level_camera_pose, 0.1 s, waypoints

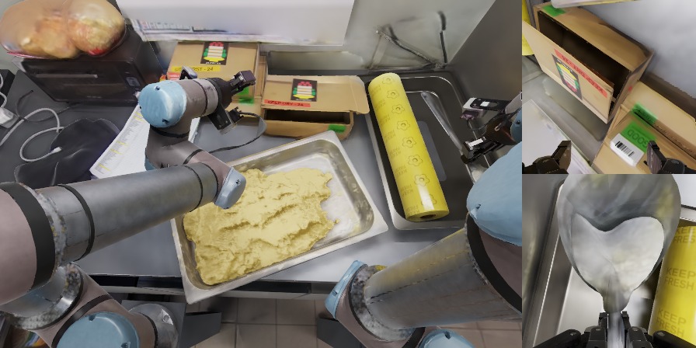R 530 642 353, 0 100 -1, -97 -1 -24, 16. L -70 563 525, 38 62 69, -78 61 -12, 79. Camera 769, -2 90 44, 100 3 0
R632660338500600499403499476016 L482641381538562569422561488079

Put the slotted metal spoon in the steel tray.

R635663343499600500401499488000 L477639384539563567418557494083
